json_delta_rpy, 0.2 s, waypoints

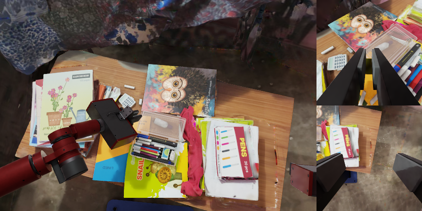R 338 -425 283, 27 -2 -96, -1 -100 2, 78. L 491 38 93, 43 -54 -72, -76 -65 3, 8. Camera 260 -112 926, 31 9 -95, 9 -99 -6

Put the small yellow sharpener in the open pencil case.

{"right": {"grip": 0.99}, "left": {"position": {"x": -46.1, "y": -44.5, "z": 10.0}, "rotation": {"roll": -0.3, "pitch": -0.1, "yaw": -6.2}, "grip": 0.04}}
